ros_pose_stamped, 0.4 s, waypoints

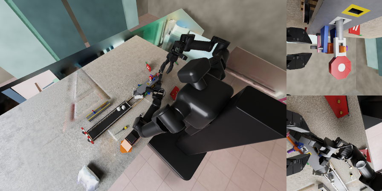R 339 -168 231, -1 54 -84, 41 77 49, 61. L 384 -192 131, 50 -86 1, -1 1 100, 25. Camera -38 468 996, 38 -36 -85, -70 -71 -1
right_pose: {position: {x: 0.3390, y: -0.1682, z: 0.2312}, orientation: {x: -0.198, y: -0.940, z: -0.272, w: 0.062}}
right_gripper: {position: 0.0608}
left_pose: {position: {x: 0.3840, y: -0.1918, z: 0.1312}, orientation: {x: 0.680, y: 0.182, z: 0.186, w: 0.685}}
left_gripper: {position: 0.0248}

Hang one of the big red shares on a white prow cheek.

right_pose: {position: {x: 0.2145, y: -0.2012, z: 0.1495}, orientation: {x: -0.328, y: -0.877, z: -0.278, w: 0.216}}
right_gripper: {position: 0.0620}
left_pose: {position: {x: 0.3842, y: -0.1917, z: 0.1310}, orientation: {x: 0.680, y: 0.182, z: 0.185, w: 0.685}}
